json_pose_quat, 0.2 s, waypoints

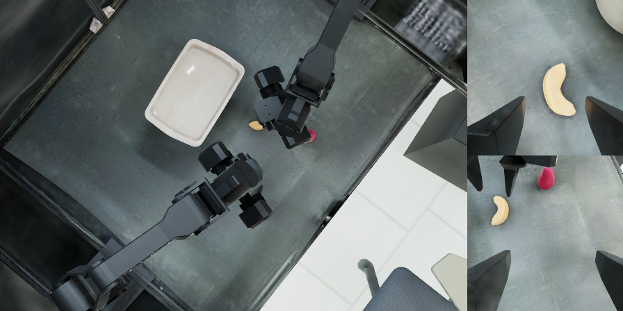R 101 -83 172, 13 55 -82, 96 -26 -2, 65. L 50 61 73, -19 -37 -91, -89 45 0, 45. Camera 133 -168 1410, -7 8 -99, 78 63 0
{"right": {"position": [0.101, -0.083, 0.172], "rotation": [0.188, -0.760, -0.578, -0.230], "gripper": 0.065}, "left": {"position": [0.050, 0.061, 0.073], "rotation": [0.181, 0.510, -0.833, 0.111], "gripper": 0.045}}

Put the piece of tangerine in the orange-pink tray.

{"right": {"gripper": 0.066}, "left": {"position": [0.048, 0.056, 0.046], "rotation": [0.180, 0.510, -0.834, 0.114], "gripper": 0.046}}
